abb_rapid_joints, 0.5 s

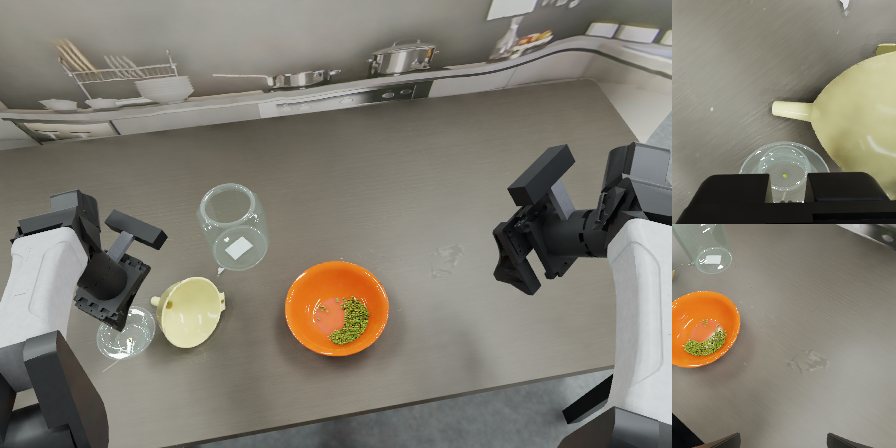R joints -29 89 88 -68 -37 -57, 318 -314 213, 55 38 -74, 58 -82 1, 74. L joints 9 119 99 -64 6 43, 386 294 71, 12 -8 -99, -57 -82 0, 2. Camera -1 2 824, 57 -10 -82, -17 -99 0
T_ROB_R: MoveAbsJ [-29.2,88.6,88.1,-67.7,-37.3,-57.1], vmax, fine, tool0;
T_ROB_R: g_MoveTo 74.0;
T_ROB_L: MoveAbsJ [8.6,118.8,98.6,-63.8,5.6,43.1], vmax, fine, tool0;
T_ROB_L: g_MoveTo 2.1;

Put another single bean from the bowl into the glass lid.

T_ROB_L: MoveAbsJ [8.5,119.2,96.6,-61.3,5.5,43.0], vmax, fine, tool0;
T_ROB_L: g_MoveTo 0.0;
